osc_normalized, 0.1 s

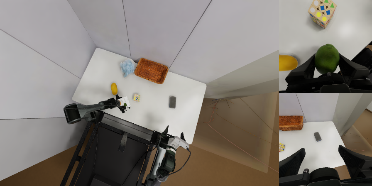R 109 -329 263, 81 -12 -57, -12 -99 4, 100. L 174 106 72, 15 -17 -97, -73 -68 1, 61. Camera 127 -63 1081, 18 7 -98, 33 -94 0

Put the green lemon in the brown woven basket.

[0.000, 0.000, 0.000, 0.000, 0.000, 0.000, -1.00, 0.133, -0.051, 0.080, -0.029, -0.015, 0.057, 0.60]
